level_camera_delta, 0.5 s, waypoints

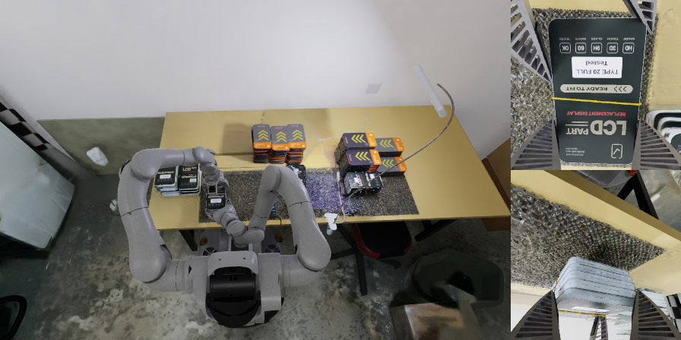R -179 1300 593, -40 62 68, -86 1 -51, 108. L -191 1303 695, -1 99 16, -100 0 -9, 109. Camera 1379, 1 85 53, 100 -1 0

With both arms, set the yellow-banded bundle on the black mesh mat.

R500512499499501500494 L500512497499500500461
